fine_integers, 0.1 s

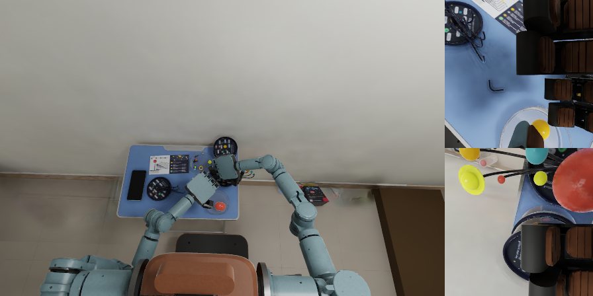R 517 -95 79, 51 -51 -70, -40 -85 33, 137, tips -79 -45 123, -121 -198 98, -97 -212 92, -14 -81 61, 5 -92 53. L 381 24 122, 0 31 -95, 94 -32 -10, 17, tips -72 82 100, -70 110 106, -45 114 102, -12 82 62, 8 92 53. Camera 67 -44 1285, 42 0 -91, 3 -100 2
51672,-9457,7941,25041,-3859,8654,13659,-7928,-4549,12303,-12144,-19801,9760,-9703,-21171,9191,-1407,-8130,6126,537,-9215,5323,38115,2446,12190,-23505,-16595,-2602,1680,-7166,8235,10001,-7025,11024,10571,-4534,11436,10191,-1202,8244,6154,834,9170,5299

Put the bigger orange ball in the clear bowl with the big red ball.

51672,-9450,7958,25043,-3857,8661,13817,-7952,-4626,12287,-12144,-19800,9760,-9684,-21142,9220,-1408,-8148,6167,536,-9200,5281,36940,1041,7522,-23435,-16457,-3009,1483,-7225,8242,10013,-7039,11059,10591,-4550,11484,10221,-1203,8259,6186,835,9165,5288
